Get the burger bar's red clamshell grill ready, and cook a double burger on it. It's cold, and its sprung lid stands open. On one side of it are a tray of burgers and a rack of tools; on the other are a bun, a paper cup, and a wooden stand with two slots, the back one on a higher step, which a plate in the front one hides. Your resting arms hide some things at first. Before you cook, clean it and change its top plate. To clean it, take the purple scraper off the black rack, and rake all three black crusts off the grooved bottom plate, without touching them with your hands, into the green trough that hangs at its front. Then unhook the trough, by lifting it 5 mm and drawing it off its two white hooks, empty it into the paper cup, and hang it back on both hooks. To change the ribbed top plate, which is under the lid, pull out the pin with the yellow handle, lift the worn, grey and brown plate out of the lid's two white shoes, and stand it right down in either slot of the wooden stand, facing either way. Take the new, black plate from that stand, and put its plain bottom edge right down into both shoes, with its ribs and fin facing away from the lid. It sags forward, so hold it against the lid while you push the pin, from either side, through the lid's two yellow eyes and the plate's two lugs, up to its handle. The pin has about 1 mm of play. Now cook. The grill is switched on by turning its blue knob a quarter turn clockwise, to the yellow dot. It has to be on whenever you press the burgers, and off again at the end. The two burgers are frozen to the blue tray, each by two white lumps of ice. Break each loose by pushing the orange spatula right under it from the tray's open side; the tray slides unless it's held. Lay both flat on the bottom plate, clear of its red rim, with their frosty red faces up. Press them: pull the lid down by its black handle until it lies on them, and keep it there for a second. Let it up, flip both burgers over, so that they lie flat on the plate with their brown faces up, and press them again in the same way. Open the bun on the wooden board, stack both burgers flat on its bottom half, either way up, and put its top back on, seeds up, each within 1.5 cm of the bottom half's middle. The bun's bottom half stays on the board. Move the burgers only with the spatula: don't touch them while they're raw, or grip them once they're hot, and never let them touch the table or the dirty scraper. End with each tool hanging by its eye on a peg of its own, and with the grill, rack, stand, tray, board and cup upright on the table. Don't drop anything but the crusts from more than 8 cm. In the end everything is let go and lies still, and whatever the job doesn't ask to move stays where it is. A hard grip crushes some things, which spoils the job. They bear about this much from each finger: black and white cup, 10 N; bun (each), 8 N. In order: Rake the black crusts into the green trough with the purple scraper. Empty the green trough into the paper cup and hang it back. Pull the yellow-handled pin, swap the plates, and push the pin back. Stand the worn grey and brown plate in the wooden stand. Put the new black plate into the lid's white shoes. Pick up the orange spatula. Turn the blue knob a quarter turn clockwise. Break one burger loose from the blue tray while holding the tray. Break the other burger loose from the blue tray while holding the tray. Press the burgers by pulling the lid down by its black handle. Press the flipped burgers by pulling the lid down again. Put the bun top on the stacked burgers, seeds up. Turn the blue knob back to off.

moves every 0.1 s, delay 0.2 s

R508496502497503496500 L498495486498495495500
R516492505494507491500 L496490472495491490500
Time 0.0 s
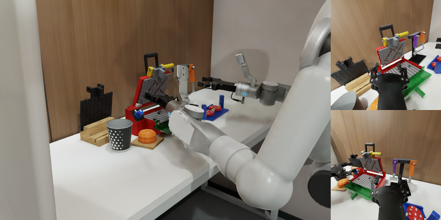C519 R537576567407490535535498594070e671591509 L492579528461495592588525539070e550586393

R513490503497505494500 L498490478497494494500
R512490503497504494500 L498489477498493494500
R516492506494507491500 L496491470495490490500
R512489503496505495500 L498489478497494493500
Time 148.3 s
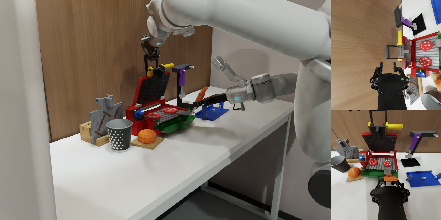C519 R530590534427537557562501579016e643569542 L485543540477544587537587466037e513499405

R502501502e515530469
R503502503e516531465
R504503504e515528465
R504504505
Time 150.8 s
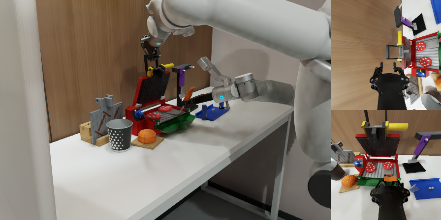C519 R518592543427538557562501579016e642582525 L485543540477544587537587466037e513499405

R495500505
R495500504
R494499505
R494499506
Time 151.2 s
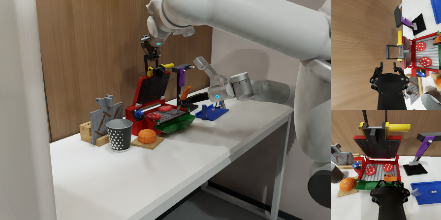C519 R515592545427538557562502579016e640582524 L485543540477544587537587466037e513499405

R494499506
R494499505
R495499504
R497499502
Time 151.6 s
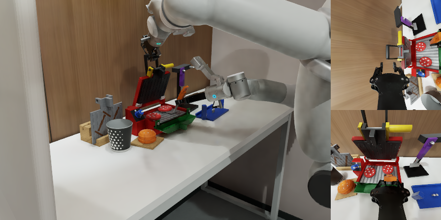C519 R513592547427538557562501579016e639582525 L485543540477544587537587466037e513499405

hold
hold
hold
hold
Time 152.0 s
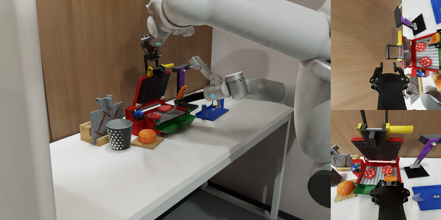C519 R512592548427538557562501579016e638581525 L485543540477544587537587466037e513499405

hold
R505495496504500504490
R511491492507500508490
R508498479502497506490
R501502471496495504490
R497501467494495504490
R497501466494495504490
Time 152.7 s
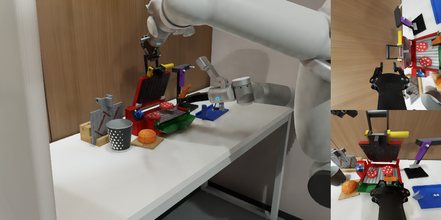C519 R514589543423529557560504580016e642583524 L485543540477544587537587466037e513499405

R498500479490497507490
R500500493485499510490
R499501499484500510490
R497502498484500510490
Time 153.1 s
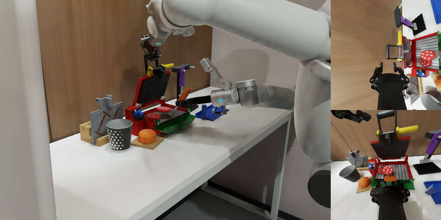C519 R512589533417528549555520581016e643585521 L485543540477544587537587466037e513499405

R495502496484500510490
R495503494484500510490
R499501498490500505490
R503501502
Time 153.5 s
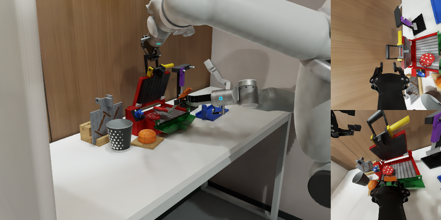C519 R510588531413525542549547574016e646587518 L485543540477544587537587466038e513499405

R504495504
R504494504
R504493504
R504492504
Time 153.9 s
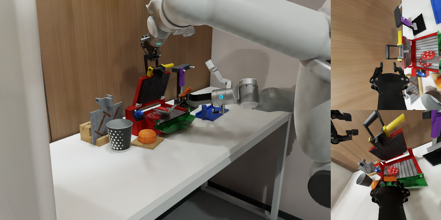C519 R511588532412525541548553571016e647588517 L485543540477544587537587466038e513499405

R506489506
R507487508
R509490510
R510493511
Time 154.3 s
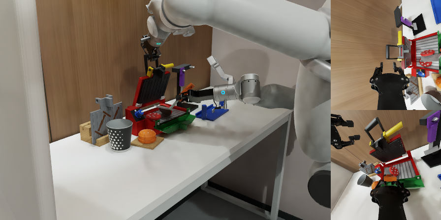C519 R513584534412525541548553570016e648587518 L485543540477544587537587466038e513499405

R513499514
R515502516
R515505516502500499490
R513505514504500498490
